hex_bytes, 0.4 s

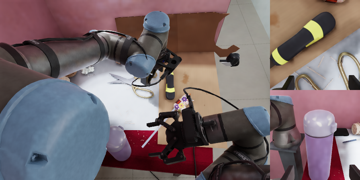R -3 592 150, -93 38 -3, -3 0 100, 88. L 32 697 442, 0 100 -1, -63 0 -78, 87. Camera 753, -7 87 48, 100 7 0

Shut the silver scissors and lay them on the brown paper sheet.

80080080080080080000A7868547FF7FF80360D015
